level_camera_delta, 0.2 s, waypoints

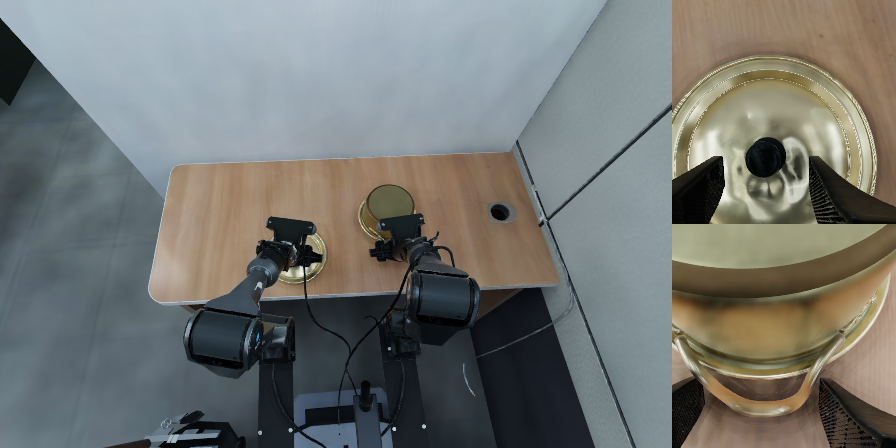R 155 911 411, -8 87 49, 99 1 15, 75. L -116 888 381, 6 91 41, 99 0 -15, 56. Camera 931, -1 88 47, 100 1 0

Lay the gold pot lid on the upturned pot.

R496504494498499502512 L501514508500500500499
